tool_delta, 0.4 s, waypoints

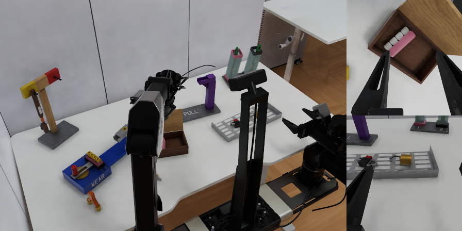R 425 809 948, -51 3 86, 86 0 51, 97. L -64 785 889, -16 89 42, 60 -25 76, 54. Camera 922, -1 65 76, 100 1 0

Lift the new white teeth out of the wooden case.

L484493524486513546501
